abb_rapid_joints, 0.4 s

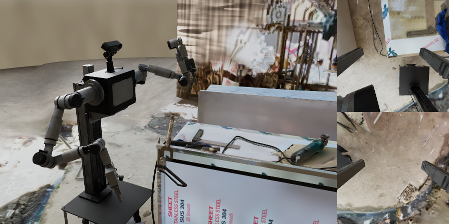R joints 104 -51 -102 -111 37 94 -19, 405 -402 -145, 33 1 -95, 62 -76 21, 92. L joints -166 -73 110 -117 -72 150 -68, 486 391 295, 34 -3 -94, 0 -100 3, 92. Torso joints 597. Base. Camera 1236 -1471 819, -42 84 -34, 89 45 0
T_ROB_R: MoveAbsJ [103.8,-50.6,-101.9,-111.2,37.3,94.1,-18.5], vmax, fine, tool0;
T_ROB_R: g_MoveTo 92.0;
T_ROB_L: MoveAbsJ [-165.7,-72.5,110.4,-116.6,-72.2,150.2,-67.9], vmax, fine, tool0;
T_ROB_L: g_MoveTo 92.0;
Set_torso [597.2];
Set_base [0.0,0.0,0.0];

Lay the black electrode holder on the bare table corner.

Set_base [18.1,-8.0,-1.2];
